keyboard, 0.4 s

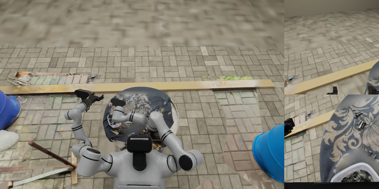R -198 1166 523, -23 92 32, 94 30 -16, 17. L -325 1090 678, 21 60 77, 96 3 -28, 66. Camera 1227, 1 85 53, 100 -1 0

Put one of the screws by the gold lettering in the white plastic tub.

R> d58 r46 w8 k5 e10 x1
